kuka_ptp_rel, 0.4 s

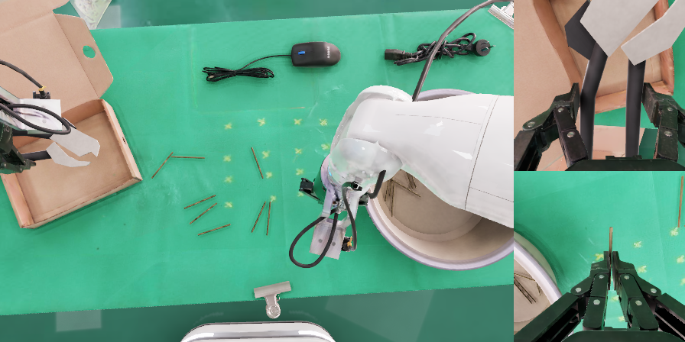R joints -61 73 67 82 -89 -68 -10, 330 -152 102, -7 -4 -100, 24 97 -5, 4. L joints -120 51 90 -55 95 86 -22, 430 372 177, 2 4 -100, -99 -12 -2, 64. Camera 252 -20 953, 16 0 -99, -2 -100 0

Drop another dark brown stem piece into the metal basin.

R: PTP_REL {A1 4.11, A2 -13.54, A3 -0.04, A4 0.47, A5 1.98, A6 -2.39, A7 -16.16}
R: GRIP(0.0)
L: GRIP(23.0)
